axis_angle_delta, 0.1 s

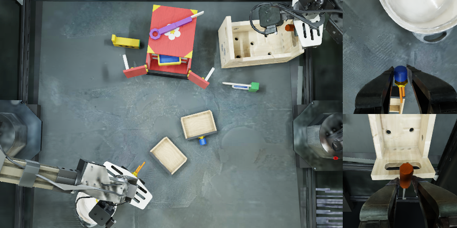R 280 -333 166, 2 -11 -99, 99 11 1, 16. L -123 103 60, -4 2 -100, 59 80 -1, 17. Camera 3 4 952, 7 -2 -100, 0 -100 2

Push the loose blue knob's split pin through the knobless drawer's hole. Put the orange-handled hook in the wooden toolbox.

right position: 0.5 0.1 0.1; rotation: 0.58 0.76 -0.28 0.2; gripper: 0.0
left position: -1.3 -0.6 -1.4; rotation: 0.02 0.01 -1.00 5.0; gripper: 0.0
